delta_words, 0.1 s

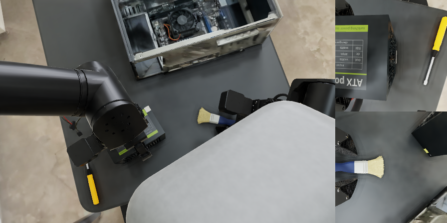R 156 865 137, -41 91 10, 23 0 97, 45. L -90 811 83, -1 100 0, -53 0 85, 92. Camera 883, 0 98 18, 100 0 0

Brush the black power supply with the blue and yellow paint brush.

R up 3 open 1 L up 4 near 1 tipaway 0 open 1
